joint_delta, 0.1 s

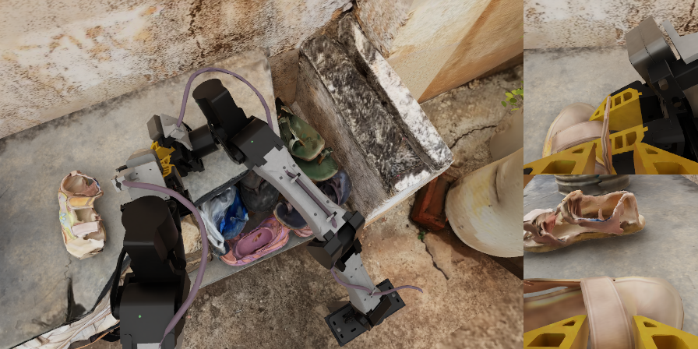R joints 16 130 145 -44 -62 -22, 484 58 35, 15 96 -22, 98 -17 -8, 23. L joints -27 93 113 -42 -14 -8, 429 55 104, 92 -18 -35, -19 -98 3, 21. Camera 147 -12 650, 32 -16 -93, -48 -87 -2

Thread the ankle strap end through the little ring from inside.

R497503506483502494493 L499499496501497498499
